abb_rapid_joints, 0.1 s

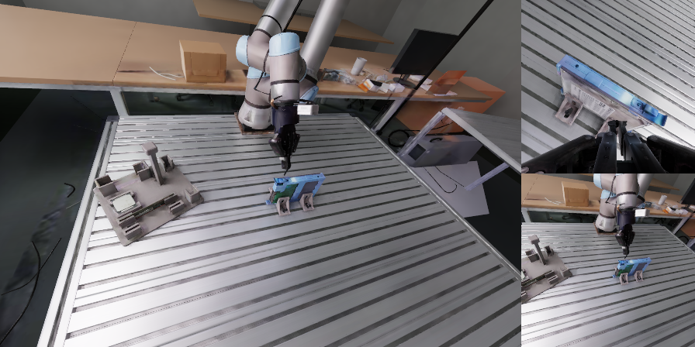R joints 45 -119 158 -152 -67 108, 372 -30 118, 54 4 -84, 46 -85 25, 6. Camera 721 -290 508, -61 32 -73, 29 94 17
MoveAbsJ [45.1,-118.9,158.3,-152.1,-66.5,108.2], vmax, fine, tool0;
g_MoveTo 6.3;

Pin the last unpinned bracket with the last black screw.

MoveAbsJ [40.9,-105.8,160.4,-160.6,-63.8,118.9], vmax, fine, tool0;
g_MoveTo 0.0;
